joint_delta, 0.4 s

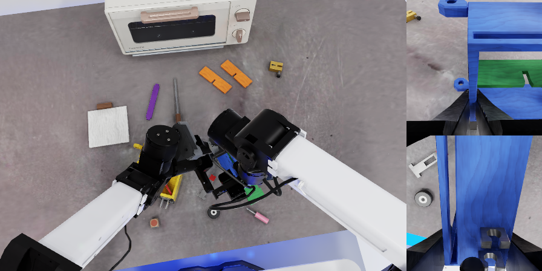R joints 37 106 92 -79 1 16, 268 -104 117, -7 -4 -100, 37 -93 1, 47. L joints -34 114 63 16 33 20, 362 -54 73, 27 -83 -49, -95 -31 1, 6. Camera 153 10 764, 34 -4 -94, -14 -99 0

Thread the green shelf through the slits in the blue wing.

R520401380549514520497 L504501500504490498494
